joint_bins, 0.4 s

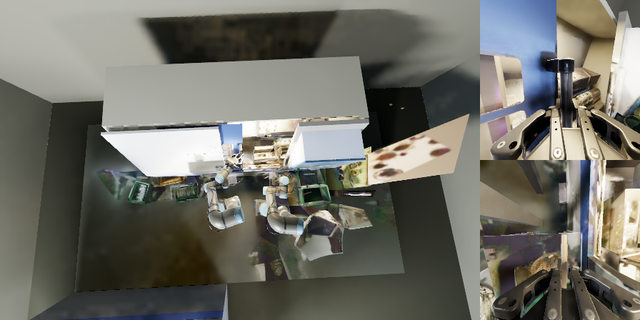R joints -93 -81 -152 -34 89 -96, 274 -369 248, 5 1 -100, 100 5 5, 14. L joints -71 -81 -145 17 37 11, 487 22 553, 76 -59 -27, -55 -80 22, 28. Camera 162 34 2226, 16 0 -99, 2 -100 0

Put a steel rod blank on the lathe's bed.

164 82 161 138 127 161 0 128 128 128 128 128 128 79
